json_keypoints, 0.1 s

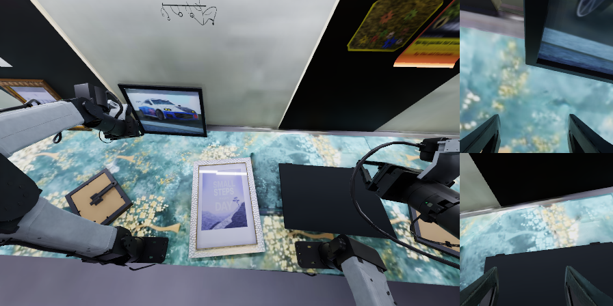R 206 -346 236, 81 -2 -59, -12 -98 -13, 59. L 410 419 76, 39 6 -92, 17 -99 1, 59. Camera 64 1 553, 48 2 -88, 2 -100 -1
{"right": {"points": [109.5, -343.4, 307.0, 211.0, -307.1, 241.2, 201.3, -384.6, 230.8]}, "left": {"points": [362.9, 411.7, 185.8, 416.4, 380.3, 75.8, 403.1, 457.8, 75.3]}}

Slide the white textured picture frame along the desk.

{"right": {"points": [109.4, -343.3, 306.9, 211.1, -306.6, 241.3, 201.2, -385.1, 230.7]}, "left": {"points": [351.4, 379.3, 194.2, 400.3, 351.5, 80.9, 384.4, 429.6, 83.0]}}
